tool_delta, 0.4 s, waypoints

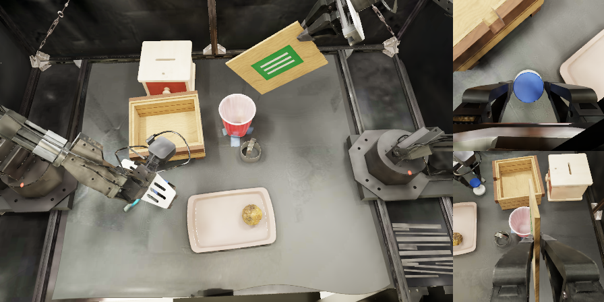R 151 475 492, -79 62 -3, -3 1 100, 5. L -172 754 258, 21 93 30, 84 -1 -54, 44. Camera 818, -1 90 43, 100 1 0

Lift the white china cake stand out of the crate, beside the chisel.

R500500499500499501495 L499498509500501499484
